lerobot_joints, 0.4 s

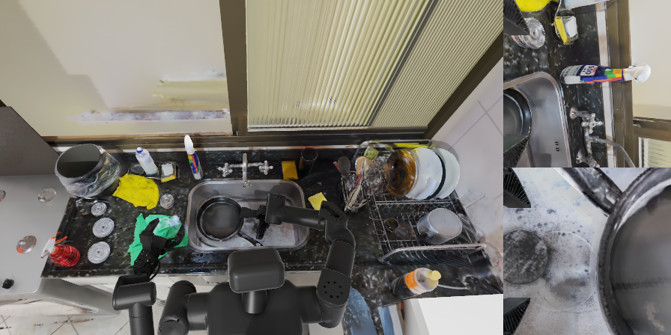R joints -72 -28 94 -95 -43 63 26, 436 -45 13, 3 19 -98, 99 -14 0, 100. L joints 33 18 52 -157 44 55 -24, 370 331 316, 91 -27 -30, -28 -96 1, 108. Camera -93 9 1408, 55 -2 -84, -4 -100 0
{"right_j1.pos": -72.1, "right_j2.pos": -28.3, "right_j3.pos": 93.7, "right_j4.pos": -94.7, "right_j5.pos": -43.2, "right_j6.pos": 63.4, "right_j7.pos": 26.1, "right_grip.pos": 93, "left_j1.pos": 33.1, "left_j2.pos": 18.4, "left_j3.pos": 51.6, "left_j4.pos": -156.9, "left_j5.pos": 44.2, "left_j6.pos": 55.4, "left_j7.pos": -24.3, "left_grip.pos": 100}

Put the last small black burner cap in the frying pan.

{"right_j1.pos": -71.9, "right_j2.pos": -28.3, "right_j3.pos": 94.4, "right_j4.pos": -94.6, "right_j5.pos": -42.9, "right_j6.pos": 63.6, "right_j7.pos": 26.0, "right_grip.pos": 92, "left_j1.pos": 33.1, "left_j2.pos": 18.4, "left_j3.pos": 51.6, "left_j4.pos": -156.9, "left_j5.pos": 44.2, "left_j6.pos": 55.4, "left_j7.pos": -24.3, "left_grip.pos": 100}
